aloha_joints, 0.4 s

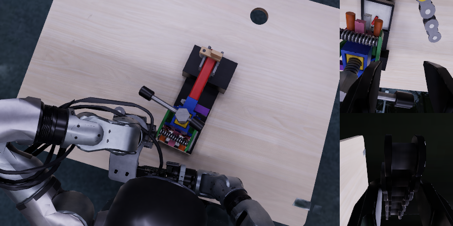R joints -40 -12 67 45 -94 -29 -56, 120 91 119, -14 99 1, 0 -1 100, 31. L joints -130 77 -116 -49 4 2 -63, 195 102 260, 21 -2 -98, -10 99 -4, 43. Camera 112 11 1082, 16 5 -99, 32 -95 0
[-2.272, 1.337, -2.022, -0.863, 0.073, 0.027, -1.100, 0.52, -0.691, -0.210, 1.174, 0.788, -1.634, -0.503, -0.975, 0.38]

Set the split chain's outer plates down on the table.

[-2.233, 1.498, -2.106, -0.710, 0.035, -0.223, -1.108, 0.52, -0.691, -0.210, 1.174, 0.788, -1.634, -0.503, -0.975, 0.00]
